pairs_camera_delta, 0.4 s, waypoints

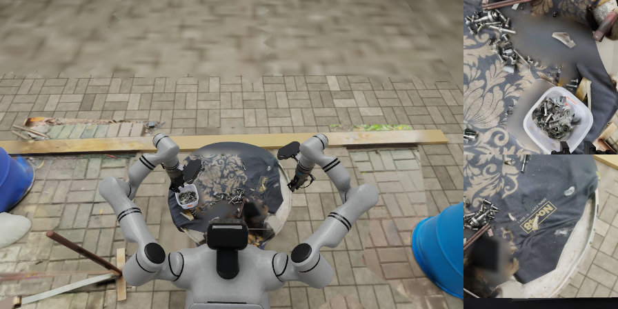R 270 144 1174, -1 54 84, 87 -42 28, 16. L -226 145 1194, -1 54 84, -51 72 -46, 23. Camera 1227, 1 -53 -85

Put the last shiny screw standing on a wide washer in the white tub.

R: position x=-1 y=+0 z=+0 rotation rx=+0.0 ry=+0.1 rz=+0.0 grip=-1 | L: position x=-44 y=-11 z=-17 rotation rx=+0.1 ry=-0.2 rz=-0.4 grip=-1
